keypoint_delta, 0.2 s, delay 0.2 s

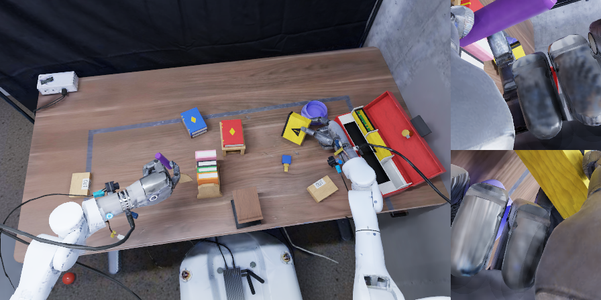R 289 959 561, -84 39 37, -52 -42 -74, 28, tips -52 -146 239, -49 -184 239, -25 -147 137, -3 -149 134, 15 -155 126. L -170 809 346, 3 30 95, 94 -34 8, 14, tips -67 156 224, -70 181 226, -35 153 129, -16 156 127, 5 164 120. Camera 1038, 0 90 44, 100 0 0

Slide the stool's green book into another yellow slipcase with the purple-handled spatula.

R489483512501537440533564478t500500500i500500500 L500499501486506498512496500i500499500
